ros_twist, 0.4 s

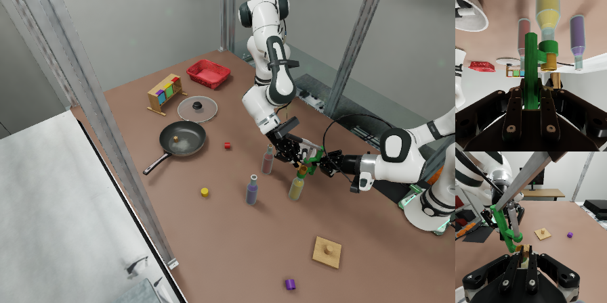R 393 85 248, -10 83 -55, 99 11 0, 16. L 328 126 253, 29 -83 -47, 94 33 -1, 21. Camera 1019 443 1100, -39 -52 -76, -80 61 0

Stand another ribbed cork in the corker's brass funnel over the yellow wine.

right_twist: {linear: {x: -0.028, y: 0.016, z: -0.001}, angular: {x: 0.00, y: 0.00, z: 0.05}}
right_gripper: {position: 0.000}
left_twist: {linear: {x: 0.000, y: 0.000, z: 0.000}, angular: {x: 0.00, y: 0.00, z: 0.00}}
left_gripper: {position: 0.000}
